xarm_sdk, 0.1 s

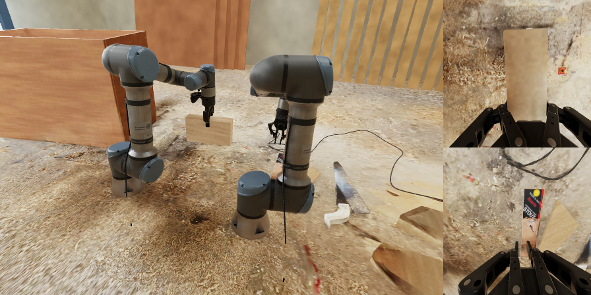R 463 -294 158, -26 5 -96, 10 -99 -8, 23. L 484 106 181, 3 1 -100, 98 17 3, 68. Camera -758 -504 791, 80 34 -48, 39 -92 0
right.set_servo_cartesian([462.9, -294.5, 158.4, -175.6, 14.6, 7.1])
right.set_gripper_position(221)
left.set_servo_cartesian([484.1, 105.5, 181.3, 178.4, -0.2, 100.0])
left.set_gripper_position(660)

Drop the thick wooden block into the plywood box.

right.set_servo_cartesian([411.5, -367.7, 174.4, -177.3, 11.9, -1.7])
right.set_gripper_position(627)
left.set_servo_cartesian([474.6, 144.7, 281.7, 172.6, -1.3, 104.0])
left.set_gripper_position(268)
